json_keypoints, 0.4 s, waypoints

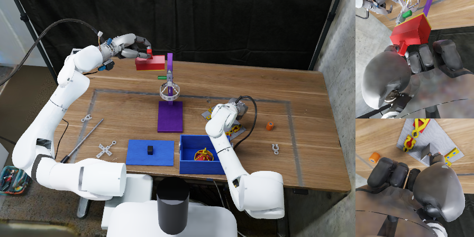R 589 -182 83, 26 22 -94, -66 75 -1, 56, tips 5 -128 241, 9 -198 245, 17 -136 140, 37 -141 133, 51 -143 120. L 568 172 461, 12 -76 -64, 99 16 -1, 17, tips -34 150 235, -33 174 236, -8 145 143, 13 145 141, 30 153 122. Camera -339 -14 1292, 59 5 -81, 9 -100 1
{"right": {"points": [558.0, -208.2, 196.3, 614.4, -210.5, 83.8, 564.4, -153.5, 83.1], "thumb": [5.4, -127.7, 241.3], "index": [9.4, -198.4, 244.9], "middle": [16.8, -136.0, 139.7], "ring": [36.6, -140.5, 132.6], "little": [51.0, -143.0, 119.8]}, "left": {"points": [554.4, 263.2, 537.1, 586.4, 174.8, 460.3, 550.1, 168.9, 460.7], "thumb": [-33.9, 149.6, 235.3], "index": [-32.6, 174.1, 236.4], "middle": [-7.9, 144.7, 142.7], "ring": [12.5, 144.7, 140.7], "little": [29.7, 152.7, 122.1]}}

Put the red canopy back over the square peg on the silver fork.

{"right": {"points": [558.2, -208.3, 196.3, 615.2, -211.2, 83.8, 563.8, -152.8, 83.2], "thumb": [5.7, -128.4, 241.2], "index": [9.4, -198.3, 244.9]}, "left": {"points": [560.1, 210.0, 545.0, 582.3, 119.7, 468.5, 562.5, 117.1, 468.4], "ring": [12.6, 144.7, 140.8]}}
